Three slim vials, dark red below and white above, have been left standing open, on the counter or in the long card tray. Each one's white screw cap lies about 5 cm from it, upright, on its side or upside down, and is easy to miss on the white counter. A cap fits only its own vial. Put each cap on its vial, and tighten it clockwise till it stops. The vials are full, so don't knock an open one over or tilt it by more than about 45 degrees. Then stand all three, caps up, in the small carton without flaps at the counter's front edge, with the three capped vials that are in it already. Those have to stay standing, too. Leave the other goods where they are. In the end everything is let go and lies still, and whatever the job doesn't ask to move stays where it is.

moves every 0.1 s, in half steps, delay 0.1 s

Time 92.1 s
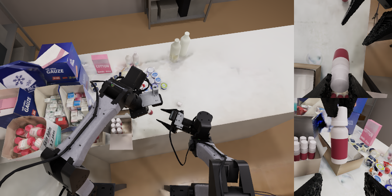C564 R513679318411512543539473588049 L497667320537592512527501404021

R500506486 L342426475475396504490
R500504488 L327426465473380504490
R500504488 L324448448467366505490
R502504488 L326468437463358504490
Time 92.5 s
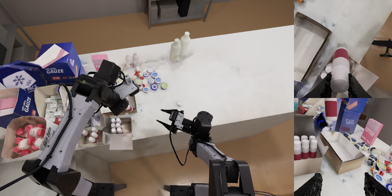C564 R513680318410512542538473588049 L473660321528594518570493429021

R501506492 L340484437465354503490
R501504496 L352496439470350499490
L370514437472352500490
L383524435476354500490
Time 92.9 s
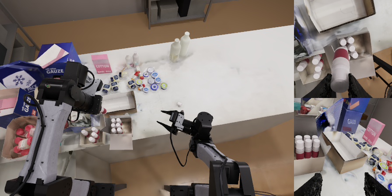C564 R513680316410512541537474589049 L448658316515597519599486493021

L403538436478364501490
L416544440481374503490
L435546451485390504490
L447546463491402505490
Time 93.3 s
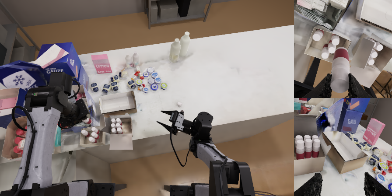C564 R513680316410512541537474589049 L435664308505599512586489549021

L466542474493422503490
L479538477493436503490
L488532484493458503490
L492532487491472503490
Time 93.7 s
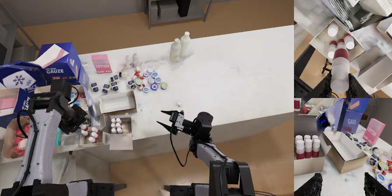C564 R513680316410512541537474589049 L430674304502600504559496580021

L492520489493482503490
L491512491493486503490
L491508491495490503490
L492508489495490503490
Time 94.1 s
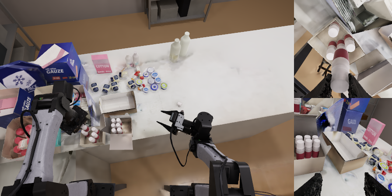C564 R513680316410512541537474589049 L430676304502600503554496584021

L492506489495492503490
L492506487493492503490
L492504489495492503490
L492502489496494501490
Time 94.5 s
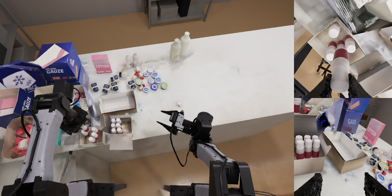C564 R513680316410512541537474589049 L430677304502600503553497585021

L495502491
L497500493
L501500494
L501500494
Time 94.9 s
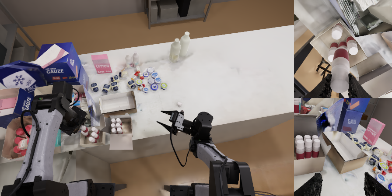C564 R513680316410512541537474589049 L429677304501600502551498586021

L501500494
L501500494
L501500494
L501500494
L501500496
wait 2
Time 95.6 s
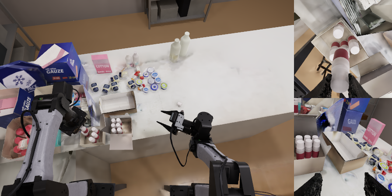C564 R513680316410512541537474589049 L429677303501600501551499586020

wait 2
L502504502504502503490
L503510507507502505490
L503510509509502507490
L500506514513500506490
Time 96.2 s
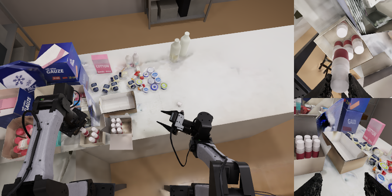C564 R513680316410512541537474589049 L429680301501600498551502586020

L501502518513500506490
L502502516511500506490
L502504514511500506490
L504506513510500504490
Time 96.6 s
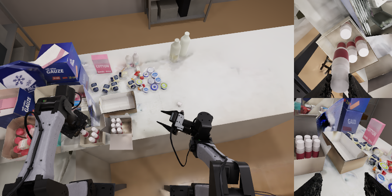C564 R513680316410512541537474589049 L428682300499600497550503586020

L504504511510500504490
L504498515512500504490
L503494519512500504490
L503492521514500502490
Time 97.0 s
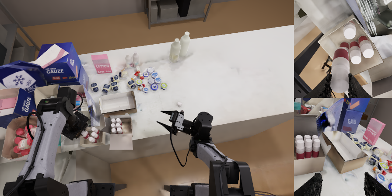C564 R513680316410513541537474589049 L429684299499600494550506586020

L503490521514500502490
L503490521514502502490
L503492519514502502490
L503498519512502502490
L502506516510500502490
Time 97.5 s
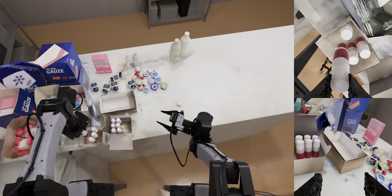C564 R513680316410513541537474589049 L429683300498600498550503586020

L500514512506500501490
L500514510
L498514510
L499514508
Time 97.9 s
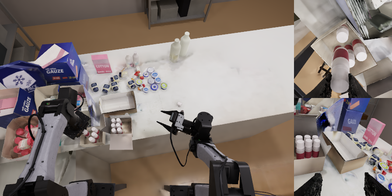C564 R513680316410513541537474589049 L429685301498600500550501586020

L499516506
L499516504
L499518506
L499516504
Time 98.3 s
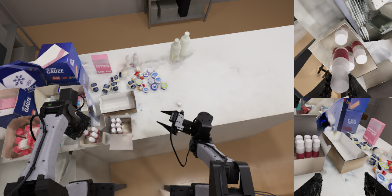C564 R513680316410513541537474589049 L429687301498600501550501586020

L497516506
L497516506
L497518506
L495518503
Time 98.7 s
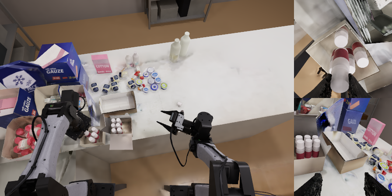C564 R513680316410513541537474589049 L429690301498600501550501586020

L495518503
L495518503500500500490
L495514505
L495514505
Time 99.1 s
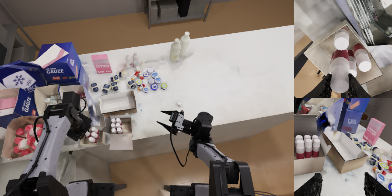C564 R513680316410513541537474589049 L429692301498600501550501586020

L495520503
L496524501496500501490
L498520502
L497520504
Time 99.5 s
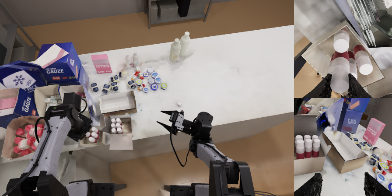C564 R513680316410513541537474589049 L429694301498600501550500586020

L496526501
L496528499
L496528501
L495530503
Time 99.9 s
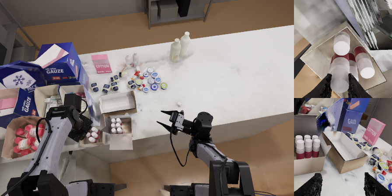C564 R513680316410512541537474589049 L429696301497600501550500586020

L495526503
L495528503498500500490
L497528504
L498526502
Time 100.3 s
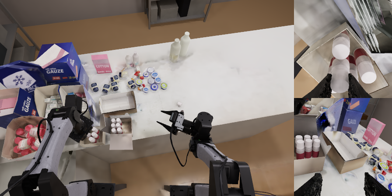C564 R513680316410512541537474589049 L429698301497600501550500586020

L497524504
L497526504
L498524502
L498522500
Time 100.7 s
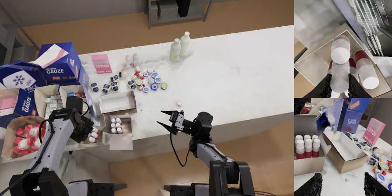C564 R513680316410512541537474589049 L429700301497600502550499586020

L496520497
L496518497
L496516497
L498512500
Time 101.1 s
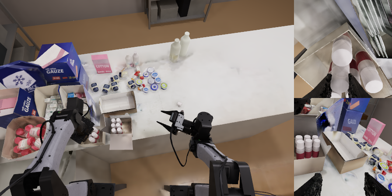C564 R513680316410512541537474589049 L429702301497600502550500586020

L498512500
L498510500
L498508498
L498504498
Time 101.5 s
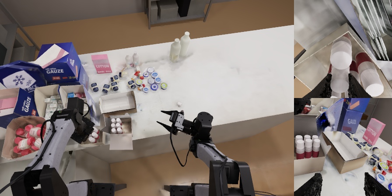C564 R513680316410512541537474589049 L429703301497600501550500586020

hold
hold
R521498505500506500500 L498500498498500500514
R543498513500514500500 L498500500500500500507
